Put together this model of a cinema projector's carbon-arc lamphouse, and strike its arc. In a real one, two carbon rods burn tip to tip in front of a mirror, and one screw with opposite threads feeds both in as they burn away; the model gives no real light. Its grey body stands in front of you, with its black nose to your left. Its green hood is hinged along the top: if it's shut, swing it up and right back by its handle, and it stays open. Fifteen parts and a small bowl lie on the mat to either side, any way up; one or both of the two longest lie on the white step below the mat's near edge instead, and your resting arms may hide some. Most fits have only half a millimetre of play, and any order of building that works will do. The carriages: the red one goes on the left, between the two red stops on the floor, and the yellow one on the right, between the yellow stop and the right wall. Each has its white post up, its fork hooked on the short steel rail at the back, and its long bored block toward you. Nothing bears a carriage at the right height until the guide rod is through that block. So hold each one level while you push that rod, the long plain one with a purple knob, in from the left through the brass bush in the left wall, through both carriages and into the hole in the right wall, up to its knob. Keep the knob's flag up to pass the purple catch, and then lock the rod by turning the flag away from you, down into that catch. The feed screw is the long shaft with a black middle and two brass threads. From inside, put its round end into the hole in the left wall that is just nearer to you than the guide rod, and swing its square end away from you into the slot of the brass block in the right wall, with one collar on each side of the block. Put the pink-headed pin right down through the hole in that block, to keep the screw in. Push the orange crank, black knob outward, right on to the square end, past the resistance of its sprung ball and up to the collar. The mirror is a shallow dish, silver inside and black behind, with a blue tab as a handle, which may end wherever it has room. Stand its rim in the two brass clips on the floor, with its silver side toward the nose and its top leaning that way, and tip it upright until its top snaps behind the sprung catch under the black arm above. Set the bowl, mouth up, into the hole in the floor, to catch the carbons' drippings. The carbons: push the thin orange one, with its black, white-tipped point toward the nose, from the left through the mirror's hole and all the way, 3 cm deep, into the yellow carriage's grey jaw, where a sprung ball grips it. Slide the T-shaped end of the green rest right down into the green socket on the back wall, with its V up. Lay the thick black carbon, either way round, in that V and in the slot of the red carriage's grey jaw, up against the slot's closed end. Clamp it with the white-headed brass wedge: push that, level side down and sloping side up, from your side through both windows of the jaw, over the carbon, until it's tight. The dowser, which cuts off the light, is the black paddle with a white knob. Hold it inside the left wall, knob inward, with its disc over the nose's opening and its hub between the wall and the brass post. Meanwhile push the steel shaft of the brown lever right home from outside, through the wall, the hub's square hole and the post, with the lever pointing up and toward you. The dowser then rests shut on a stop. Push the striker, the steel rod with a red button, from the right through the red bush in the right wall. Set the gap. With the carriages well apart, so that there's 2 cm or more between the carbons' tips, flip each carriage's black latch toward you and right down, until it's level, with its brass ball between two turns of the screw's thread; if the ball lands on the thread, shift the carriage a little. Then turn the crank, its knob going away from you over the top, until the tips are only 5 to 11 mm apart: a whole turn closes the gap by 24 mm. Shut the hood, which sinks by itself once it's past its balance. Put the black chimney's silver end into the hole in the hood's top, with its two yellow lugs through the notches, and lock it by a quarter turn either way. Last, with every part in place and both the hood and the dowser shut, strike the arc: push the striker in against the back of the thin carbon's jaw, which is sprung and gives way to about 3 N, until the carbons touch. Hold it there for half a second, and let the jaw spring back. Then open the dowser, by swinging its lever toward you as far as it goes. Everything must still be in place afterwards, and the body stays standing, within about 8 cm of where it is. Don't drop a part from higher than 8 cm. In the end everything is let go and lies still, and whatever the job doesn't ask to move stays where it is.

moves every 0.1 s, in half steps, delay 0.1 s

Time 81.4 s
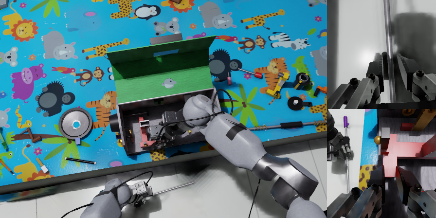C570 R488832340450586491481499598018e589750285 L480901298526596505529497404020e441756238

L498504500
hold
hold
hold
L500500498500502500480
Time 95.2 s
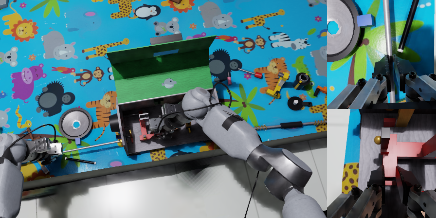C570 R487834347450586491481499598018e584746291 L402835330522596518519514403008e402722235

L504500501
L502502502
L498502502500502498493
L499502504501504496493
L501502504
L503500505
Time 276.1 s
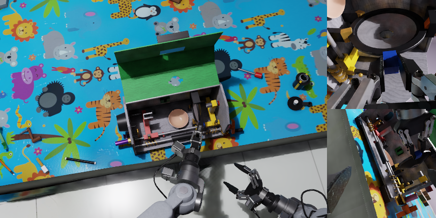C570 R556821312420509559526417548100e647730250 L536809356527521594498403523018e452762226

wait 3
L502500500500500500514
L500500500500500500509
L500500500500500500507
hold
hold
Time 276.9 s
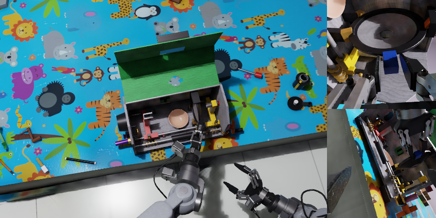C570 R556821312420509559526417548100e647730250 L536809356527521594498403523026e451762224

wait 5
L493494472
L485486447
L475488433498502502500
L471488434495502503500e467490431
L452490451495500507500e469488436
L438496463492498509500
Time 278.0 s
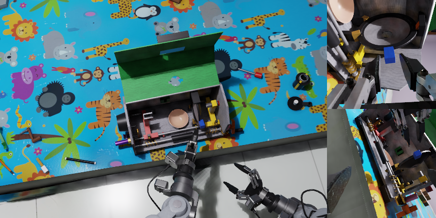C570 R556821312420509559526417548100e647730250 L528807342527525593502403525026e443760215

L430496473492498513500
L434494472492498513492
L436494470492500513492e470480452
L436496470492500513494e475480445
L454498482495498507500
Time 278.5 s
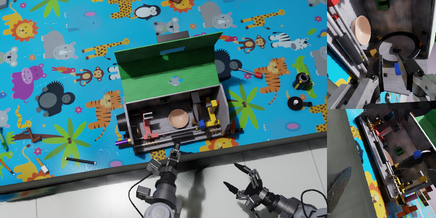C570 R556821312420509559526417548100e647730250 L511808335522536591513407533019e433754206

L454496482495500507500
L443498476492500511500
L430498471491498515500e473472457
L458496482495500507500e497488459
L457498480493498505500
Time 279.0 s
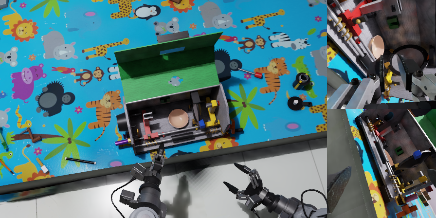C570 R556821312420509559526417548100e647730250 L498807330519543588521410539019e426748199

L439500475492498511500
L432498472491500515500
L457498480494500509500e486480473
L456494482496500509500e491482470
L444500474492498511500
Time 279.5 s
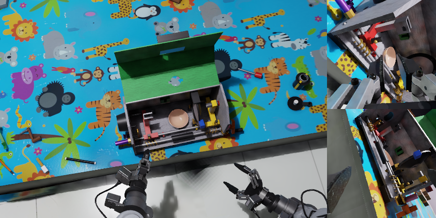C570 R556821312420509559526417548100e647730250 L485808325514549586529415544019e420742194

L430500473492500513500
L458496482495500507500
L457498480494500509500e485476481
L446498474492500511500e481468478
L428500471491498515500
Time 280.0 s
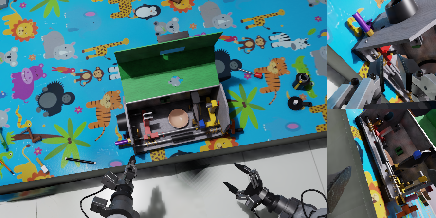C570 R556821312420509559526417548100e647730250 L470808319508557582537422551019e414734189

L456498482494500509500
L458502482494500509500
L443504478492500511500
L429504475490500512500
L456500484494500509500e488476490
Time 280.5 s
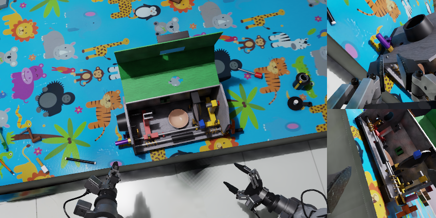C570 R556821312420509559526417548100e647730250 L455809314501563578544430556019e407725187

L457504488494500509500e494484491
L444512486490500510500
L425512487489498514500
L451510491494498511500
L452514494494500509500
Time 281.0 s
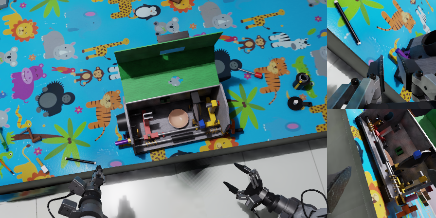C570 R556821312420509559526417548100e647730250 L442811311495568574550438560019e403719187

L438520493492500513500
L421522496491498515500
L451512500494500509500
L447512501494500511500
L437516499492500513500
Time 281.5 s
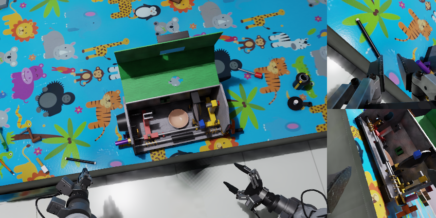C570 R556821312420509559526417548100e647730250 L430815310489571569555446564019e401716189

L423520499491498515500
L449512501494498509500
L449512501494500509500
L437516499492500513500
L421520498491498517500
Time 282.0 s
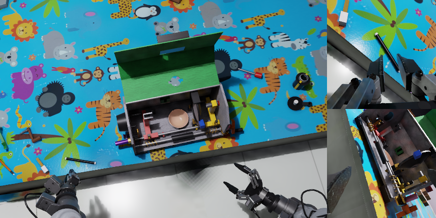C570 R556821312420509559526417548100e647730250 L416819309482575564559456568019e400714191

L449512499494500509500
L450514497494500509500
L438518497492500513500e504510503
L423520497489498514500e505514505
L449512501494498509500
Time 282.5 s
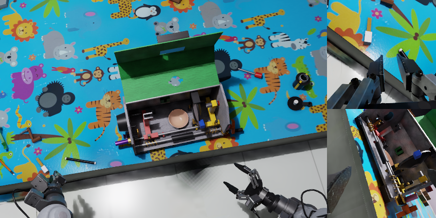C570 R556821312420509559526417548100e647730250 L400824308474577558564468570019e399715192

L447510503496498509500
L439518499492500511500
L426522495489498514500
L450514497494498509500
L452514498494500509500
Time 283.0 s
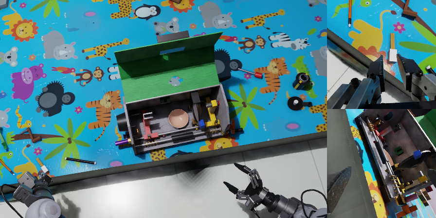C570 R556821312420509559526417548100e647730250 L385827308466577553565479573019e400717195

L440520497492500513500
L431520498492498513500
L452514498494498509500
L458510497495500507500
L464512498495500507500
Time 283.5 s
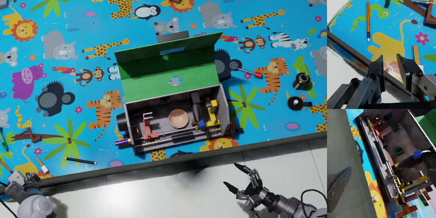C570 R556821312420509559526417548100e647730250 L372831307459577549567489574019e400719197

L464512498495500507500
L472512497495500505500
L476508498
L482506501497500504500
L484504499
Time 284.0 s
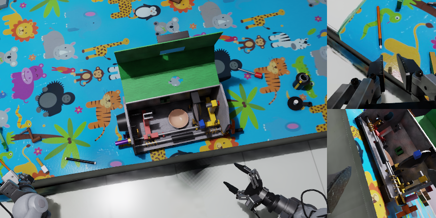C570 R556821312420509559526417548100e647730250 L365833307455577546567496574019e401721200

L486504500497500504500
L484506499e506510501
L486506500
L490504498
L494502497
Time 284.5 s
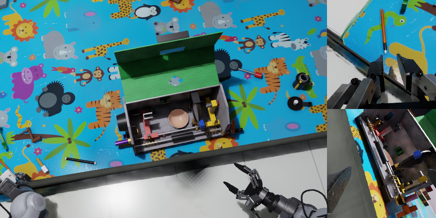C570 R556821312420509559526417548100e647730250 L362834307453576545567497574019e402723200

hold
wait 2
L486520508500498502500
L477534516
L481530513
L480522511
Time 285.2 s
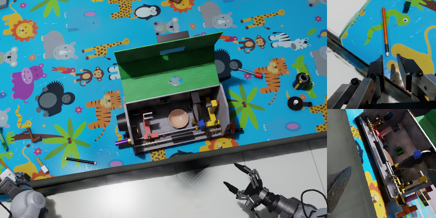C570 R556821312420509559526417548100e647730250 L359839309453576544567498575019e404727203

L482520511
L486520510
L489512506498500502500
L493510507
L493510507
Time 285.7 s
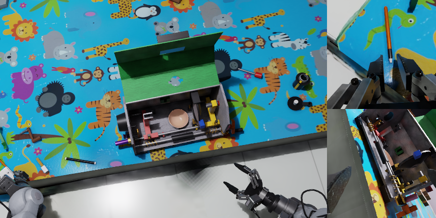C570 R556821312420509559526417548100e647730250 L355843311452576544567499575019e406730207

L493512507
L493512507
L493512507
L495508505
L498504502
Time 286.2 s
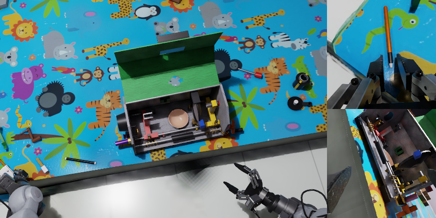C570 R556821312420509559526417548100e647730250 L354845313452576544566499575019e407732209

hold
hold
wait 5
L502502498500500500481
L502502498500500500481
L500502498500500500490
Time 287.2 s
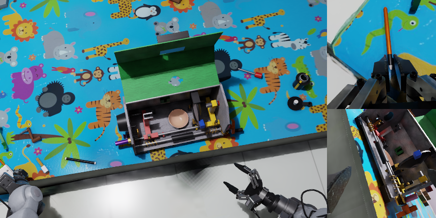C570 R556821312420509559526417548100e647730250 L354845313452576544567499575006e407733209

L500502498500500500495
L500502498500500500495
L500502498498500500495
hold
hold
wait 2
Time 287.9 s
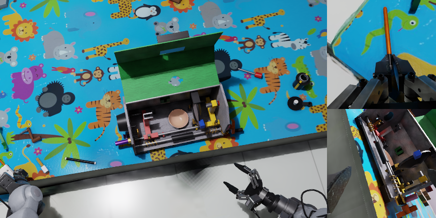C570 R556821312420509559526417548100e647730250 L354845313452576544567499575006e406732209

L500472498
L500444498
L526434505500510500495
L555442508498518500495
L577464501494524499495
L579476502494524499495
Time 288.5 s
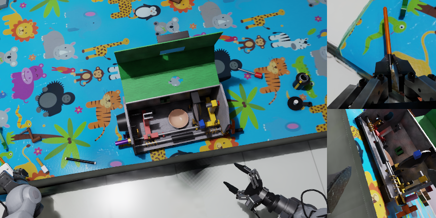C570 R556821312420509559526417548100e647730250 L362834312456578545573502568006e401724204

L577482499492524499495
L551486501496516499495
L548482502498516500495
L563482499494522499495
L577480499492524499495
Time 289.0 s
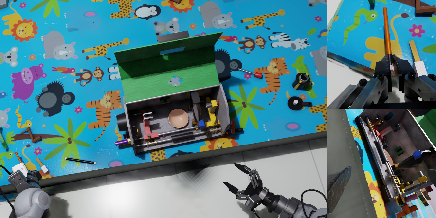C570 R556821312420509559526417548100e647730250 L377831310465581547584505554006e399718201

L552484503496516499495e497492491
L552484503498516500495e498492489
L563482501498520500494
L575478501496524499495
L551486501496516499495
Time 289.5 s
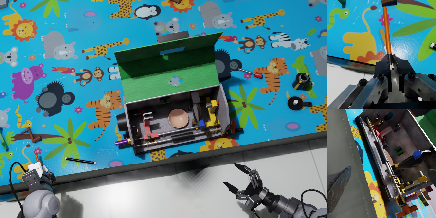C570 R556821312420509559526417548100e647730250 L392828310473584548592507538006e397714200

L552484503498518500494
L563480501498522500494
L577478501498524498494
L553484501498516500494
L553484501498516500494
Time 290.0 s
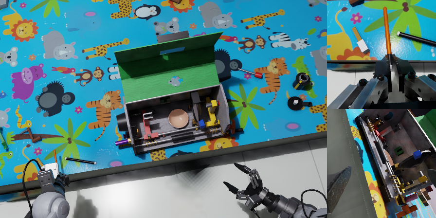C570 R556821312420509559526417548100e647730250 L406825309482586548597508523006e396711200

L562480503500522500494
L576476505500526498494
L550482503500516500494
L550480505500516500494
L562478503500522500494
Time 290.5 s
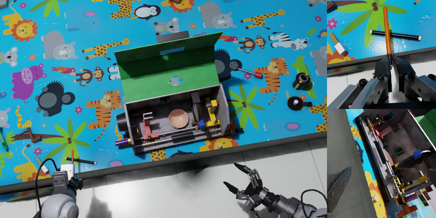C570 R556821312420509559526417548100e647730250 L420822308489587548599509506006e395710200

L577476503500526498494
L552482503500516498494
L550480505502516500494
L562478505502522500494
L581476502502526498494
